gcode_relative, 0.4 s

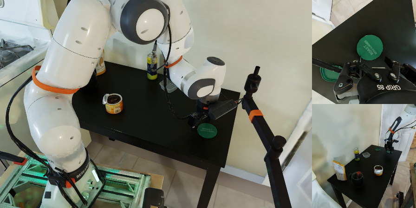R 390 -405 12, -2 2 -100, -75 66 3, 87. Camera -369 -355 792, 73 15 -66, 21 -98 1

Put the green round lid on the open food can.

G91 G1 X-0.5 Y-1.8 Z-0.8 A0.1 B0.0 C0.3 S87.2
